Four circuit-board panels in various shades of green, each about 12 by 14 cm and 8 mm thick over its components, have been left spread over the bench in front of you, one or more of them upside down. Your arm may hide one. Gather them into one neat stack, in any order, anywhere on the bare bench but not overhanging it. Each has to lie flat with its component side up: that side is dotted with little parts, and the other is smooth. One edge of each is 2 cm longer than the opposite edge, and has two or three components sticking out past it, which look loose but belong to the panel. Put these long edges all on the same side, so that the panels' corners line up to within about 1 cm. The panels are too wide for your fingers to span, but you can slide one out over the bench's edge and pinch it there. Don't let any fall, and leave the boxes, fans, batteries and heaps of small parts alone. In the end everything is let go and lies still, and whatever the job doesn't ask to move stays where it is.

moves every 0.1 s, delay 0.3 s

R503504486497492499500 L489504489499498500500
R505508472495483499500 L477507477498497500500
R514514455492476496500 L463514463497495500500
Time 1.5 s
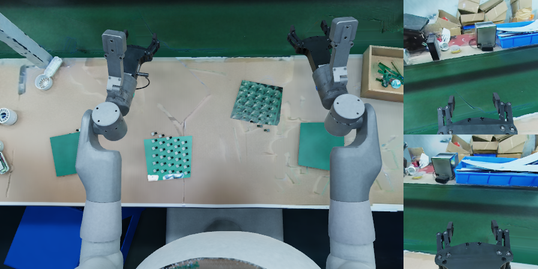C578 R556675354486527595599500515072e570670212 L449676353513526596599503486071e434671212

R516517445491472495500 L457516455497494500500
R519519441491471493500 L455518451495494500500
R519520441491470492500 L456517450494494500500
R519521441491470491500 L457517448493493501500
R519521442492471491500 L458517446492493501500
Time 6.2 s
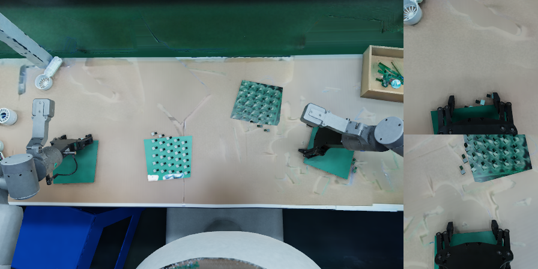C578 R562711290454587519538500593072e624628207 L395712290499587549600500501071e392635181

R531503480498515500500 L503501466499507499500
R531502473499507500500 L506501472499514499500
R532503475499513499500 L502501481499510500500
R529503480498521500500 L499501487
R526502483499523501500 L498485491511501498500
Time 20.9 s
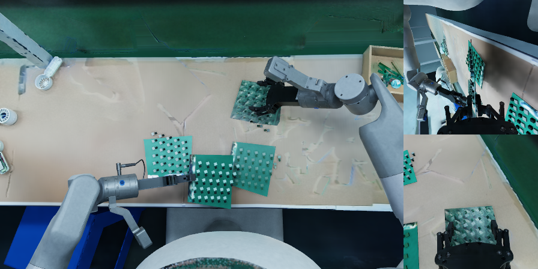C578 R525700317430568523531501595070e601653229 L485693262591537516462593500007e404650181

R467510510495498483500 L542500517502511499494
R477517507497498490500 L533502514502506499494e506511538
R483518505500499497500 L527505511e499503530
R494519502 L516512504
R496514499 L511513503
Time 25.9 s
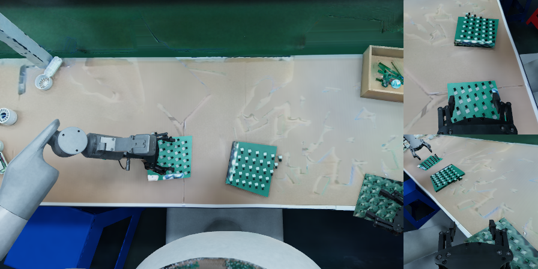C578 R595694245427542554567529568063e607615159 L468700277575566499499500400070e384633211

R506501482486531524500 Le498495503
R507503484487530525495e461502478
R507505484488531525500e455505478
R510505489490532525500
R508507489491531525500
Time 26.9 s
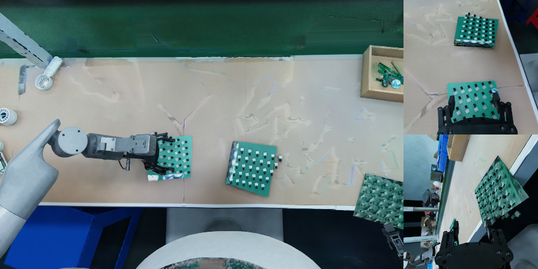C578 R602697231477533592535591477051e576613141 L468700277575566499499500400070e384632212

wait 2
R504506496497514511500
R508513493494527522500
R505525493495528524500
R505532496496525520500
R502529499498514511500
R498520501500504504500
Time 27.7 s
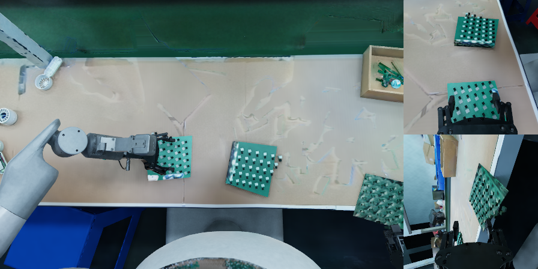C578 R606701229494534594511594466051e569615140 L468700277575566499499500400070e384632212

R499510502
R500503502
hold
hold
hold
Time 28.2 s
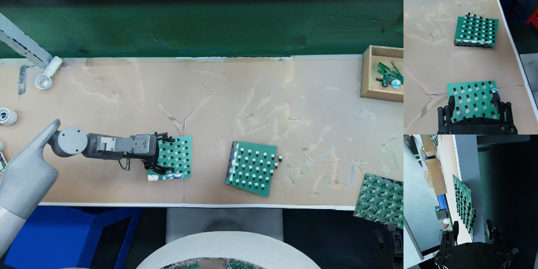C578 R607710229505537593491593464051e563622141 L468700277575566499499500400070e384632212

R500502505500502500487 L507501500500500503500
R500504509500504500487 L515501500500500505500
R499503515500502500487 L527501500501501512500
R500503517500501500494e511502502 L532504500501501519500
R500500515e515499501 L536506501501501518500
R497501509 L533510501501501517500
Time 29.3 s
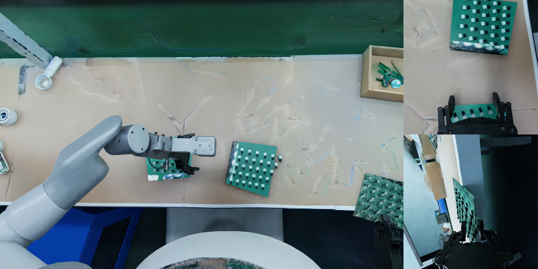C578 R607712236508537593491593464018e566623142 L484708278549587500499501400070e394645225

R499488500499499500489 L491502499
R494474505500500500490 L483502502499494501500
R490462509502500500490 L480502505499489501500
R475461515505487500492 L476502506499483501500
R462466519507475499494 L473502506500479501500
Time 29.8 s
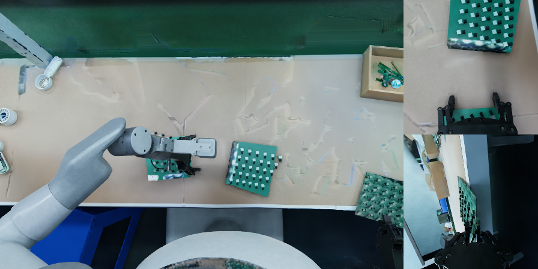C578 R607708237508536593490593464010e569619141 L484711278550587500500500400070e394646223

R458474522506468500494 L471502503500478501500
R458482520504465501494e536509511 L471502500499478500500
R460488519502463500494e539517517 L470502498499477500500
R464490520502464499494 L470502496499477500500
R464493519500462499494 L471502492499477500500
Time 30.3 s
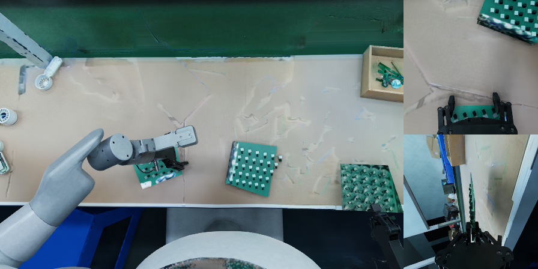C578 R590692245474528592501596471007e578613142 L472711282547587517532501405070e390643212

R464496517499461498494 L471502491499477500500
R465500516499462496494e560509553 L473502483500481499500e501485460
R466504515498463496494 L472502478501486498500e498476459
R475506511499474497494 L472503470499496499500
R485507509500484498494 L474503466498503500500
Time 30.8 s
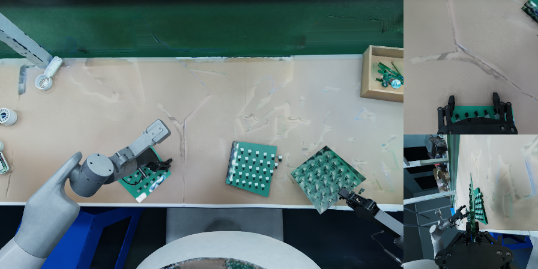C578 R571689253423530556521595478007e603618157 L457711281537586534567501426070e390639194

R493505503500493500494e519490527 L480502467498513502500
R497501502e515485518 L485503469497520503500
R499502496 L484503473498523503500
R499501497 L483502474499523502500
L481503475499523502500
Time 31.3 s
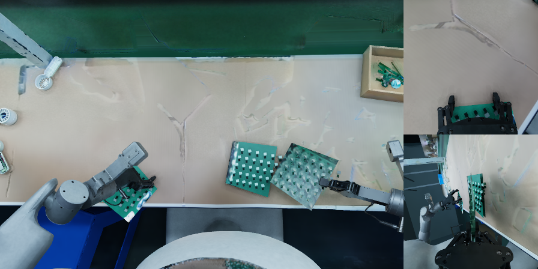C578 R562692258410533528530594486007e619620177 L446711267540586533564500423070e385623183

Re506491507 L480502478499522502500
Re507490508 L479502482499520501500
R499501497 L479502485499518501500
L482502491499510501500
L486502496500503501500e504506491
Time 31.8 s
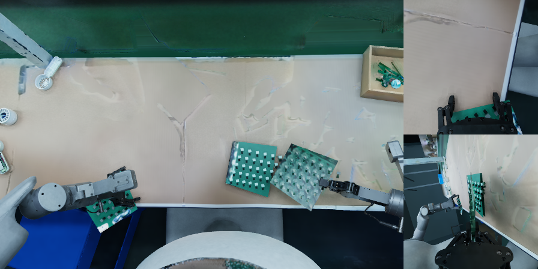C578 R562692258410533528531594485007e621617179 L439711256548587513527500404070e381611186

L493490496501504490500e507511484
Re505493507 L498479496502506479500
Re505493506 L497476495504503469500
L497479490504500464500
L494485484503493464495
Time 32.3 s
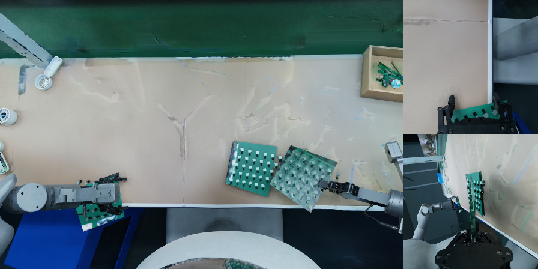C578 R562692257410533528530594485007e622615180 L434709251559581505509499400070e382612184

L494487482504488465495
L493492481498478470491e505513495
L493496483492472475494e507506487
L492499479484472480492
L493499481480470481495
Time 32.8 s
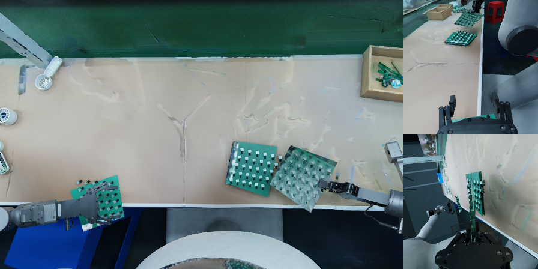C578 R562692257410534527531594485007e623614181 L433696246594528520521500402066e383618184

L493499483479470482494
L493500484479470482500
L493501486480470481495
L493501487481470481500
Re502496504 L493502488482470480500
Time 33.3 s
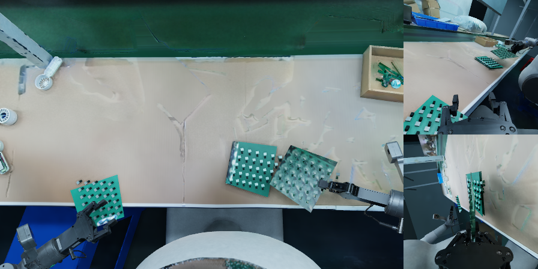C578 R562692257410534527531594485007e623614182 L429695239577508564561460432056e388616173

Re502496504 L493502489483469479500
L493504489485469478500
L493504490487469477500
L493506491489468477500e533493471
L493506492490468477500e535494472
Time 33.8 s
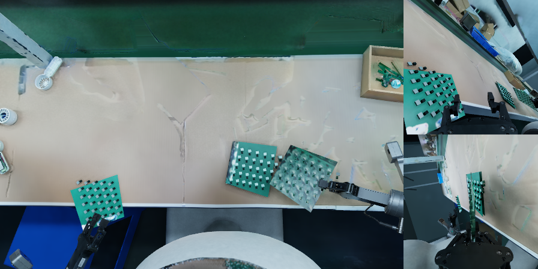C578 R562692257410534527530594485007e624613183 L423696235535514593563423488052e398611159

L492508493492467477500
L492510493494467477500
L493518495496469480500
L493525497497472483500
L497515501499485490500
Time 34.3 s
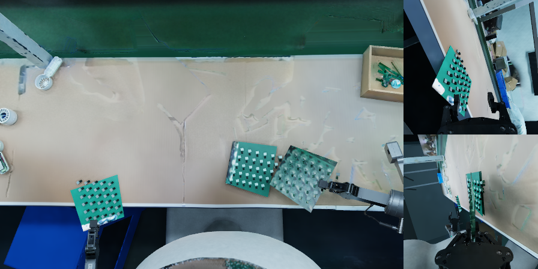C578 R562692257410534527531594485007e624613183 L417701231486527595521407530052e412609147

L501503503500496497500
hold
hold
hold
L499505501
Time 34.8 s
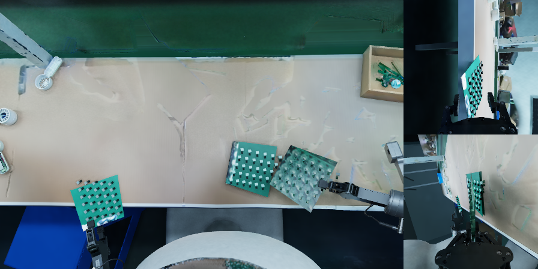C578 R562692257410534527531594485007e624613183 L415708229464536586492407536052e422613143

L498511501500499499500
L499509501
L500504501
L501501500
hold
hold
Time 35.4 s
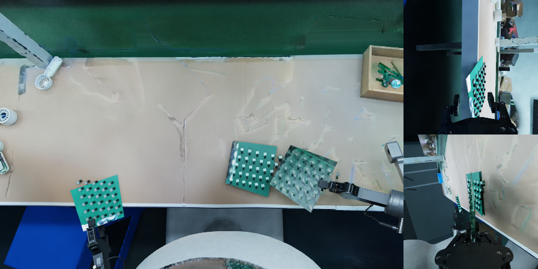C578 R562692257410534527531594485007e624613183 L415710230464536586492407536052e423615143

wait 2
R490501504500498500494 L501494497
R480501508499496500494 L502488495
R465499513499489500494 L505472496497504500500
R455499516499483501494 L508459498495509499500
R455498518500481501494 L513479492498500500500
R460498519501482501494 L526506489500493500500e513519495
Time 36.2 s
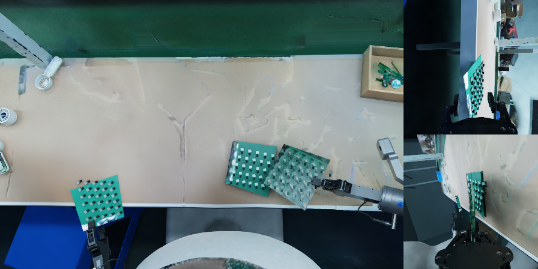C578 R556693259409534523531594485007e624616187 L416707229465537586491407537052e422613143

R465500520502488501494 L515523491502488500500
R470503519502494501494e491526525 L505531499503492500500
R479509512e496512521 L499524502502497501500
R487514507 L499514502e520512495
R494513504 L499505501e518502493
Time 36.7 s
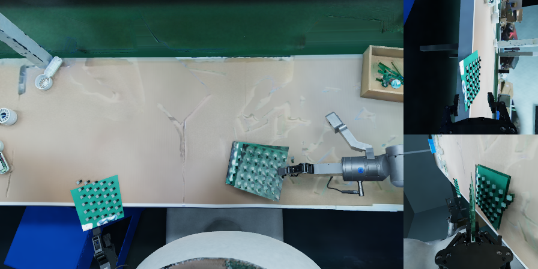C578 R536694265406533497533594492007e622631201 L421705225458538583489408537052e418612145

R497510503 L497501499
R501505502500500499521e504493510
R503502500500500499521e507488511
R506501499500499499536
R503500500500500500523 Le507499497
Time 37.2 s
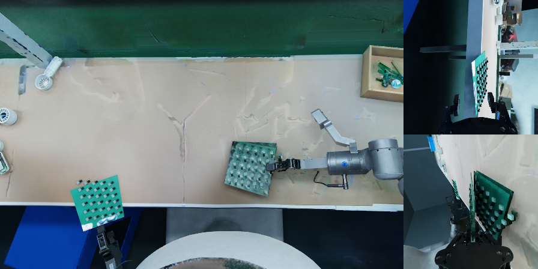C578 R531698267405532496532594492008e620636207 L421711226457537582489407536052e425618143

R503501501500500499531 Le508499497
R502501500500500499521e504492506
R502500500500500500520e505491508
R501500500500499499510
R504500500500500499506
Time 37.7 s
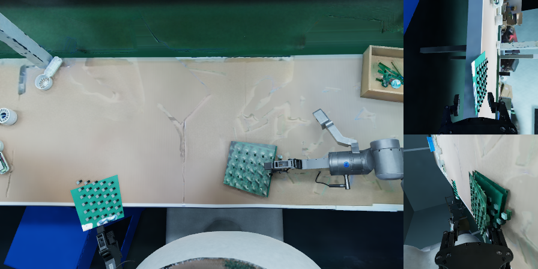C578 R533699267406533496533594492050e622633209 L421710226457537582489407536052e426617143

R508501499
R514502497
R518502497
R520497497
R519490497e509477503 Le506500498
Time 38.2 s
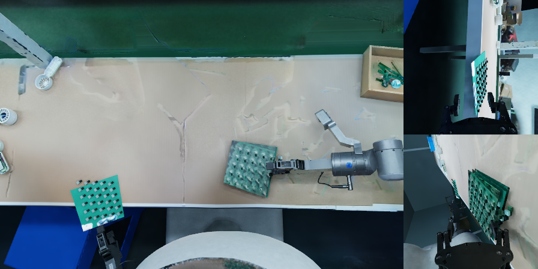C578 R534698266405532496533594492070e624629211 L421710226457537582489407536052e427617143

R517480505505505501500e511467500 Le506500498
R515472512508511503500
R524477521514520502500
R534485529519527499500
R540496528515527490500
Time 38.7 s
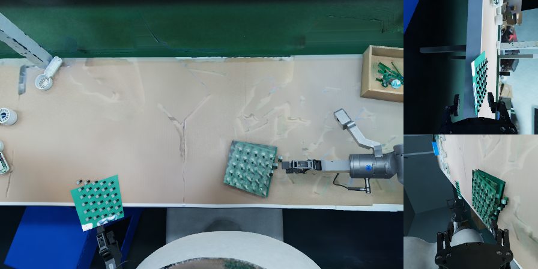C578 R543692268405530503530595495070e627617211 L421710226457537582489407536052e428617142

R541501525511526483500
R529505515505517485500
R516509505500509490500
R506506503500504496500
R501502500
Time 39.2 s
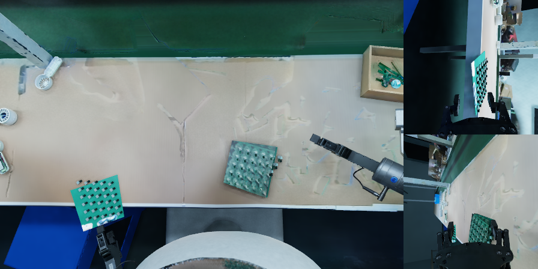C578 R560685284422534552543590506070e630594213 L421710226457537582489407536052e428617142

hold
hold
hold
L497502506500499500486
L494504511500499500486
L491503517501499500486
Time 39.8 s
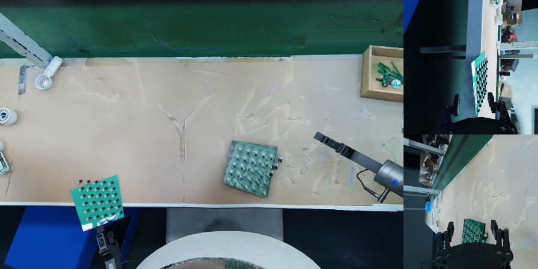C578 R563687285427538557548588503070e630590215 L421710226457537582489407536052e428617142

L491502519501500500494
L493500516
L495499512
L497499506500500500465e503501499
L498498503500500501465e504500499
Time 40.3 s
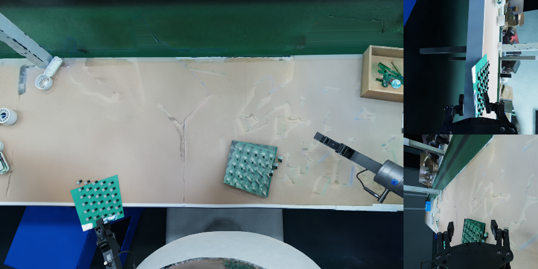C578 R563687285427538557548588503070e630590215 L418712231456537582488407536035e427620143

L499499500501500500477
L500500500500500500488
L500501500500500500488
L500501500500500500488
L500500499
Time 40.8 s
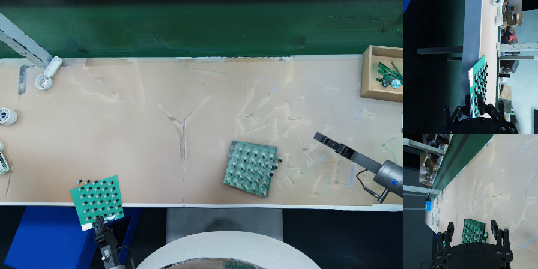C578 R563687285427538557548588503070e630590215 L417712234456536582488407535013e427621143

L500499499
L500493500
L500487501
L506472510501503501490
L514460518502507502490
L527462526505521501491
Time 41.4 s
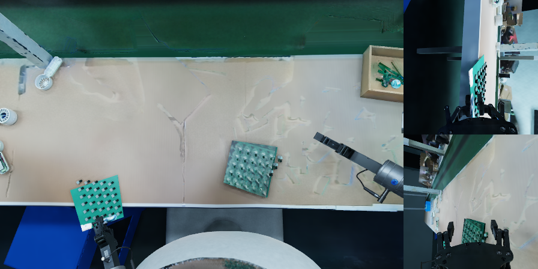C578 R563687285427538557548588503070e630590215 L417710234456537582488407535012e426619144

L537470530506533501493
L539477531507539501493
L540482529506539500493
L541485526505540500493
L544486525505540499493
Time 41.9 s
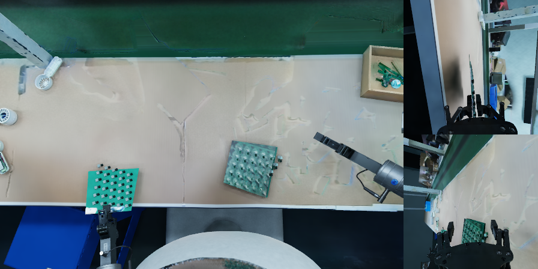C578 R563687285427538557548588503070e630590215 L429695245486531594501405531008e412610149

L546487523504540499493
L547488521502540500493
L550488518500540501493e473500551
L554488515500540502493e480504552
L553490513500537504493
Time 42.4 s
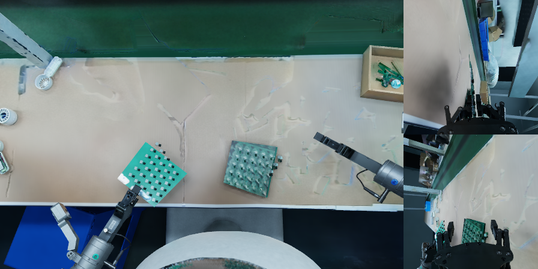C578 R563687285427538557548588503070e630590215 L451690256551525582518403519008e387607172

L555494510499537506493
L540498508500526504493
L530500511502518502493e512549496
L516497511503508500493
L505496507
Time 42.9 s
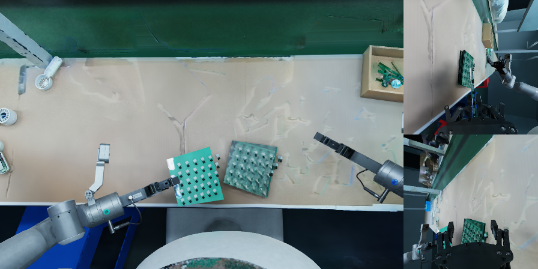C578 R563687285427538557548588503070e630590215 L476689260588534533533406508008e378611195

L501498501
hold
L501498499
L501498499
hold
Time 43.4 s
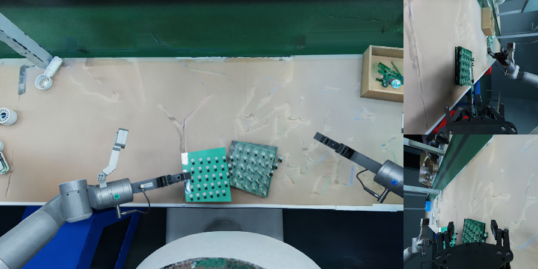C578 R563687285427538557548588503070e630590215 L481689263591534524535406503008e381622195

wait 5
L510500504500502500493
L521501508500504500493
L536499515500510499493
L545498518501515499493
L546495522502517498493
L542496520501518498493
L536501518501512499493
